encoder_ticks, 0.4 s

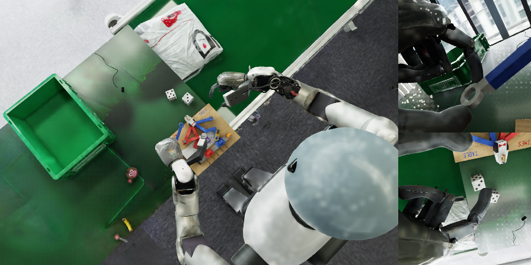R joints -34 -17 27 -98 9 37 25, 423 -90 265, -11 70 -71, 97 24 9, 44, tips 94 94 105, 39 153 136, 15 103 70, -4 109 76, -20 105 68. L joints -23 13 -36 -101 -72 -39 21, 424 151 149, 29 8 -95, -93 26 -26, 25, tips 94 -107 96, 40 -141 133, 15 -102 70, -3 -112 70, -17 -107 70. Camera 246 168 1236, 14 -12 -98, -68 -73 -1
1656,1854,2352,931,2145,2464,2331,44,94,94,105,39,153,136,15,103,70,-4,109,76,-20,105,68,1787,2198,1638,899,1227,1607,2284,25,94,-107,96,40,-141,133,15,-102,70,-3,-112,70,-17,-107,70

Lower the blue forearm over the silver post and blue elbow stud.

1657,1849,2387,880,2220,2449,2362,49,94,94,105,39,152,136,15,103,70,-4,109,76,-20,105,68,1751,2173,1572,894,1210,1608,2260,0,94,-107,96,40,-141,133,15,-101,70,-3,-112,70,-17,-107,70
